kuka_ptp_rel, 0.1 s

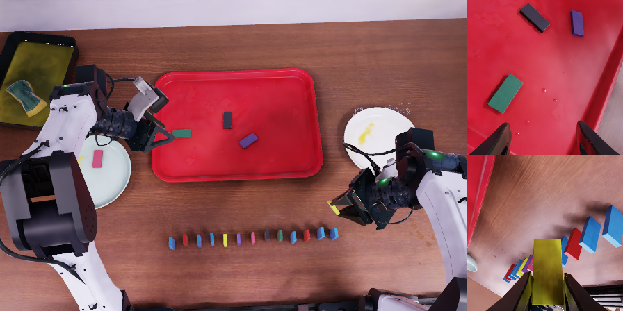R joints -11 79 51 -67 -33 38, 215 -194 116, 3 55 -83, -76 -53 -37, 19. L joints 5 119 86 -55 45 53, 404 169 91, 10 -70 -71, -78 -50 38, 46. Camera 27 28 902, 36 -1 -93, -4 -100 0

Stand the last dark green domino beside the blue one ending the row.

R: PTP_REL {A1 -3.31, A2 1.28, A3 -0.47, A4 -1.21, A5 0.20, A6 -0.29}
R: GRIP(12.6)
L: PTP_REL {A1 -0.24, A2 1.66, A3 1.81, A4 -0.12, A5 -0.02, A6 3.92}
